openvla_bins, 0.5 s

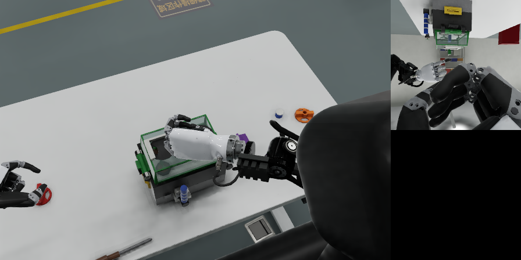R -32 0 914, -26 -11 96, -93 31 -21, 47, tips -68 108 188, -75 176 204, -73 119 151, -92 124 140, -112 129 130. L -320 101 807, 81 -26 52, -53 -70 48, 33, tips 49 112 185, 52 181 195, 53 126 143, 74 131 135, 94 134 126. Camera 968, 0 -56 -83

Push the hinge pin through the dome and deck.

133 118 130 136 133 132 146 128 128 128 128 128 128 128 128 128 128 128 128 128 128 128 131 136 132 126 122 133 102 128 128 128 128 128 128 128 128 128 128 128 128 128 128 128
